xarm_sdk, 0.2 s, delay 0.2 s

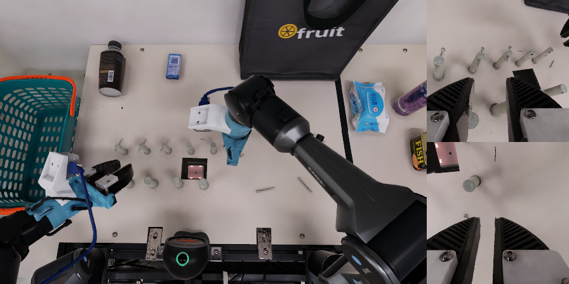R 302 -60 90, 6 7 -100, 99 -11 6, 15. L 218 196 112, 63 -51 -58, -31 -85 41, 32. Camera 107 -24 691, 29 1 -96, 1 -100 -1
right.set_servo_cartesian([302.0, -59.9, 89.7, 176.8, -4.5, 84.1])
right.set_gripper_position(133)
left.set_servo_cartesian([218.0, 195.8, 112.2, 144.6, -44.4, 6.4])
left.set_gripper_position(286)

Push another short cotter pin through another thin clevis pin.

right.set_servo_cartesian([293.5, -81.7, 76.7, 177.4, -1.3, 104.6])
right.set_gripper_position(142)
left.set_gripper_position(294)
